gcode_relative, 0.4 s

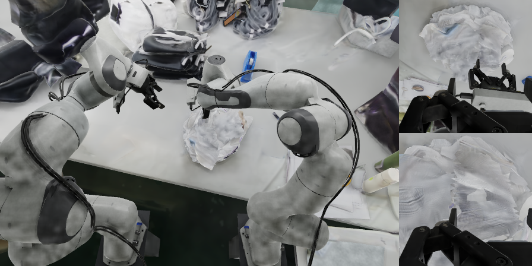R 548 -34 164, 1 11 -99, 100 3 1, 88. L 452 143 371, 11 -51 -86, 97 22 0, 87. Camera -129 -22 1104, 50 1 -87, 3 -100 1

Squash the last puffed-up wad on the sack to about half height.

T1 G91 G1 X-1.1 Y-0.8 Z22.5 A-0.1 B0.1 C0.1 S47.6
T2 G91 G1 X0.0 Y0.0 Z0.0 A0.0 B0.0 C0.0 S87.6
